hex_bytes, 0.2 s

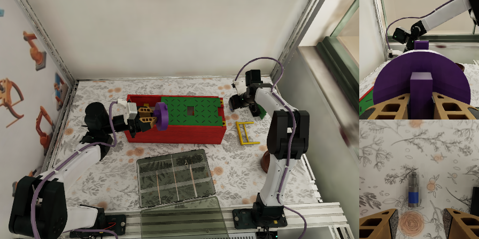R 290 807 621, -11 89 45, 95 -4 31, 43. L -85 604 404, 97 -2 24, 24 5 -97, 18. Camera 879, 1 84 54, 100 -1 0

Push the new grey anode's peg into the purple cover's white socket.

7FE8017F78037F5803854800800800800800800FFF
